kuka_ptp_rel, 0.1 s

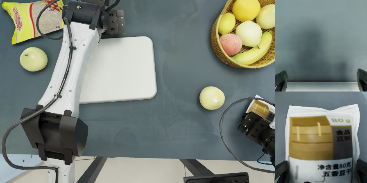R joints -33 63 30 -33 0 0, 201 -360 57, 35 -23 -91, -55 -84 0, 90. L joints -15 145 132 -58 -6 -15, 552 104 51, 34 2 -94, 2 -100 -2, 98. Camera 270 20 703, 9 -2 -100, -7 -100 2

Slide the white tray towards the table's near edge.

R: GRIP(84.5)
L: PTP_REL {A1 0.03, A2 0.22, A3 -1.01, A4 1.17, A5 0.02, A6 0.18}
L: GRIP(98.2)
